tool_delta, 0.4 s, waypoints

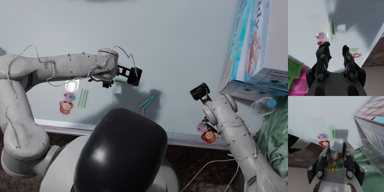R 284 1642 179, 10 99 6, 84 -12 52, 40. L -135 1648 321, 0 100 -1, -25 -1 -97, 37. Camera 1737, 0 99 15, 100 0 0

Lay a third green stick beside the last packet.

R500500500500500500501 L499497494501501500503
